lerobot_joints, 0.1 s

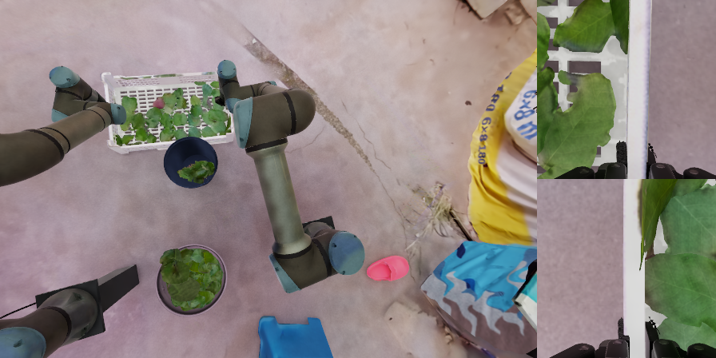R joints 94 -14 67 -143 -90 9, 729 -228 65, -1 0 -100, 7 100 0, 14. L joints 74 -12 63 -141 -90 -11, 769 334 68, -1 0 -100, 7 100 0, 14. Camera 197 -120 1195, 9 -20 -98, -23 -96 17
{"right_j1.pos": 93.9, "right_j2.pos": -13.5, "right_j3.pos": 67.1, "right_j4.pos": -143.5, "right_j5.pos": -90.4, "right_j6.pos": 8.6, "right_grip.pos": 16, "left_j1.pos": 74.5, "left_j2.pos": -11.9, "left_j3.pos": 62.5, "left_j4.pos": -141.0, "left_j5.pos": -90.5, "left_j6.pos": -10.9, "left_grip.pos": 16}

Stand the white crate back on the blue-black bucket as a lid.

{"right_j1.pos": 93.8, "right_j2.pos": -15.8, "right_j3.pos": 68.4, "right_j4.pos": -142.8, "right_j5.pos": -90.6, "right_j6.pos": 8.6, "right_grip.pos": 0, "left_j1.pos": 74.6, "left_j2.pos": -14.1, "left_j3.pos": 63.8, "left_j4.pos": -140.5, "left_j5.pos": -90.7, "left_j6.pos": -10.9, "left_grip.pos": 0}
